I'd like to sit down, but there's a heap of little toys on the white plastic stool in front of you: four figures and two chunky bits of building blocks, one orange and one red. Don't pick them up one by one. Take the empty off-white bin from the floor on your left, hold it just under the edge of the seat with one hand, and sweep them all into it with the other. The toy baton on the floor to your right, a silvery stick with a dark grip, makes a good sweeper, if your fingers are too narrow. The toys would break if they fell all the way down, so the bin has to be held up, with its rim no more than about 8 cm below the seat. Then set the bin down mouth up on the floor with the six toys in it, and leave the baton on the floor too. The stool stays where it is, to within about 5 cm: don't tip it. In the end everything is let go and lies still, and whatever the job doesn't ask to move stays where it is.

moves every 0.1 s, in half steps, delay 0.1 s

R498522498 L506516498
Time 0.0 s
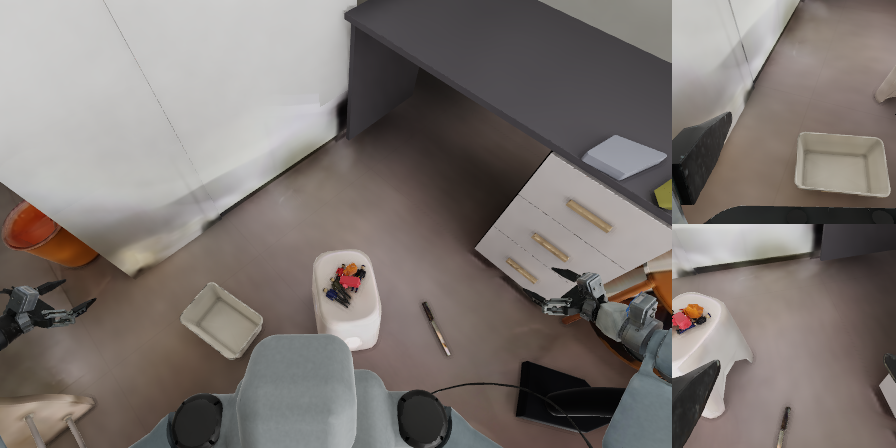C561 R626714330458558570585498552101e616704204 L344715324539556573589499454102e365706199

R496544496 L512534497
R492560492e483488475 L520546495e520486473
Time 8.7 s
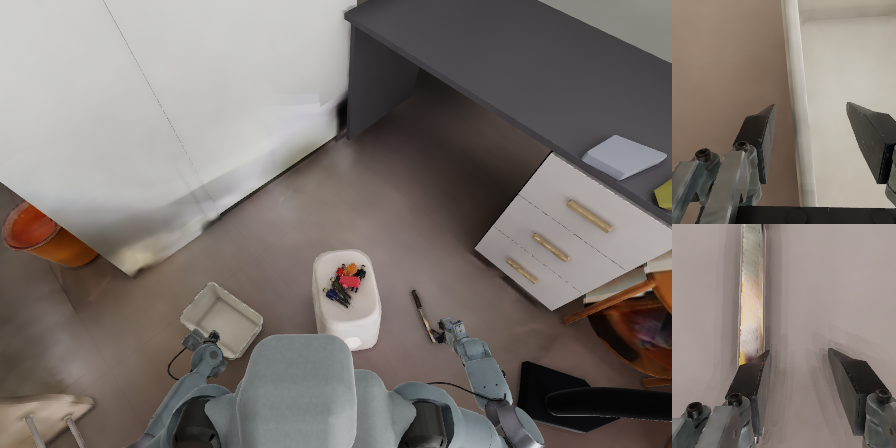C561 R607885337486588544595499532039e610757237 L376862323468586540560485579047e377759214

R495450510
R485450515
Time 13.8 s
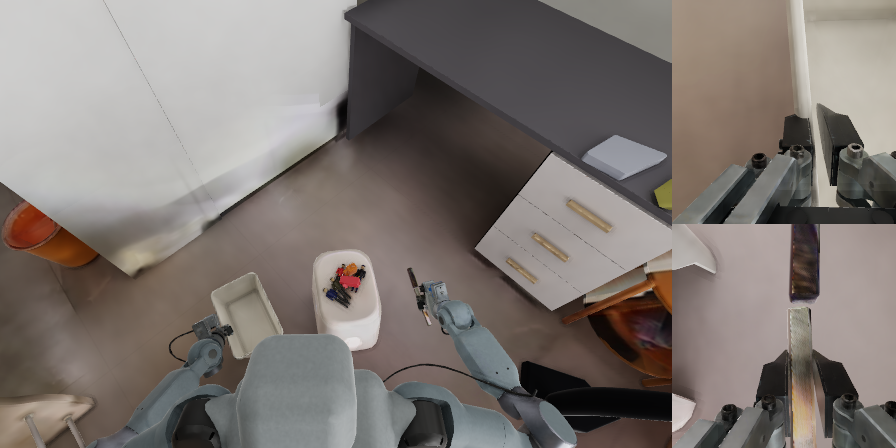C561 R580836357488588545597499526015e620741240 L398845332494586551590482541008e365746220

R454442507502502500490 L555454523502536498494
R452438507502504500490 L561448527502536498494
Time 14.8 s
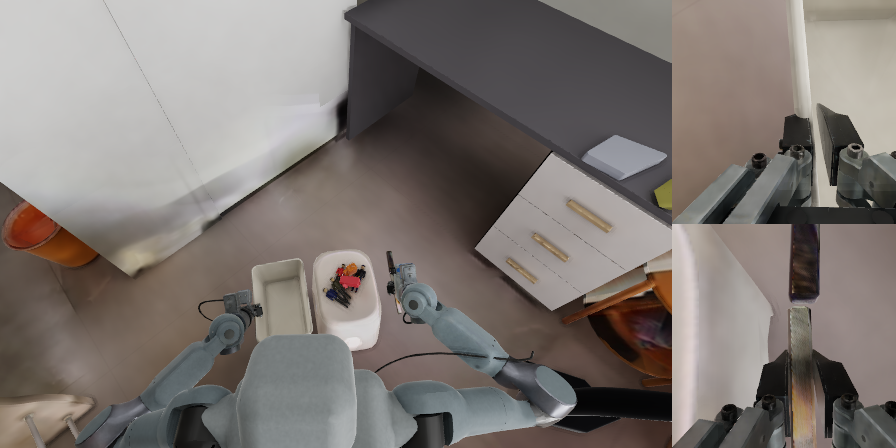C561 R551803360494588547599500513015e623735261 L433818345509586551598482512008e366755239

R476480501 L525476511e500504532
R488492499e501492512 L512488507e489488519
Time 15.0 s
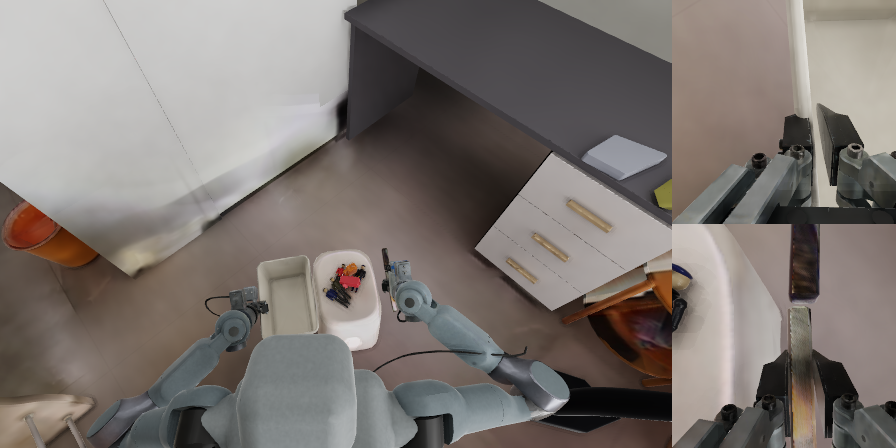C561 R547800361494588547599500513015e621737263 L438815346510585551598481512008e368758242

Re504488508 L502494502
L504496502
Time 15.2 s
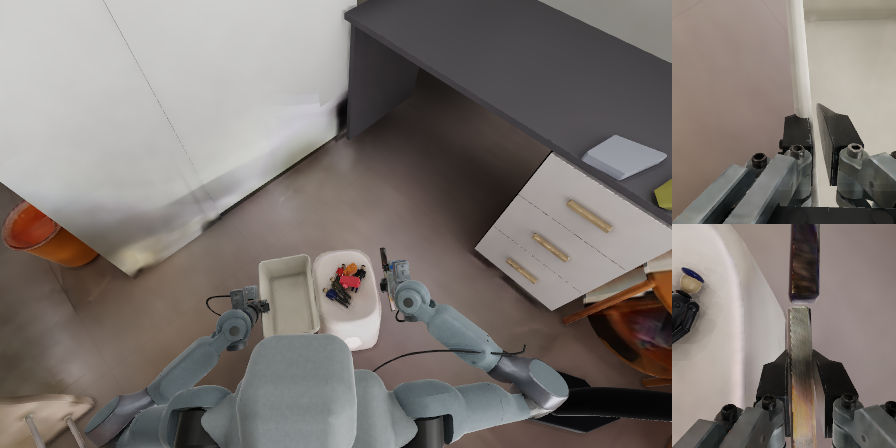C561 R546800361494588547599500514015e621737264 L438815346510585551598481512008e367757244

L502494502
L502494502
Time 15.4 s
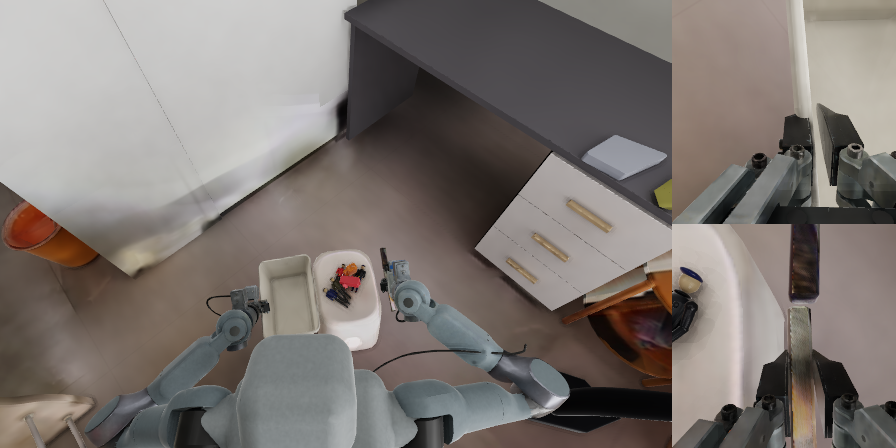C561 R546800361494588547599500514015e622736264 L438815346510585551598481511008e367757244

L502496502
hold
hold
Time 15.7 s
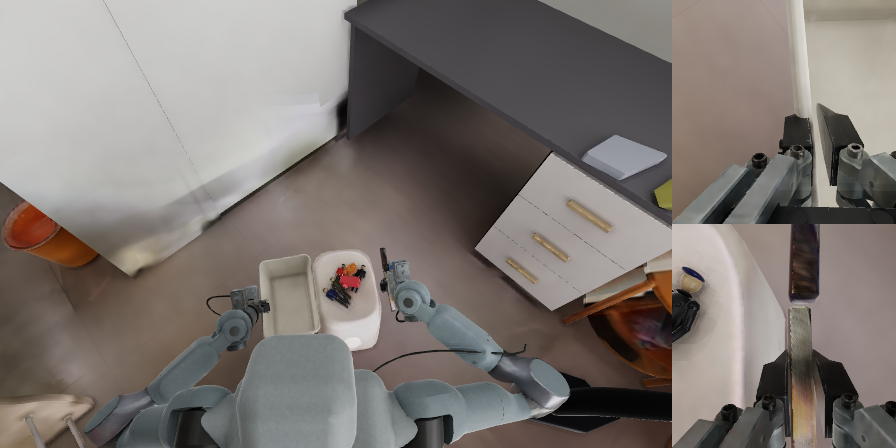C561 R546800360494588547599500514015e621737265 L439815346511585551598481511008e367757244

hold
R480502497
R460502494
R438500491
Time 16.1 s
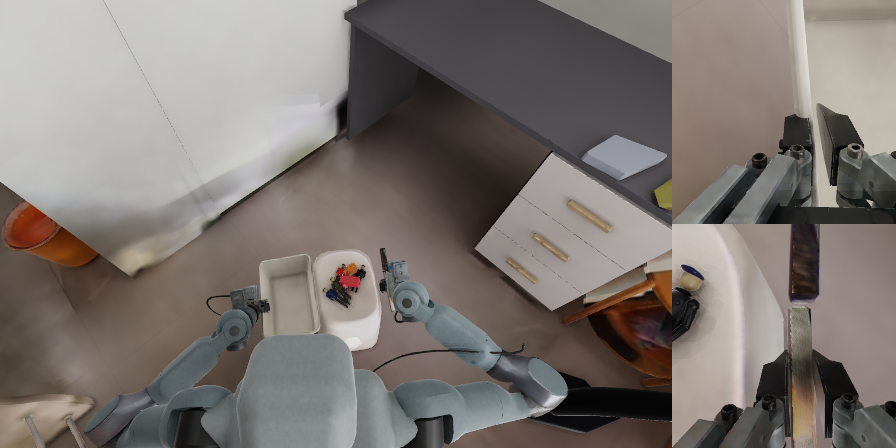C561 R545800360495588547599499513015e620738266 L439815347511585552598481511008e367757244

R436500492e477524549
R432500492e475516557
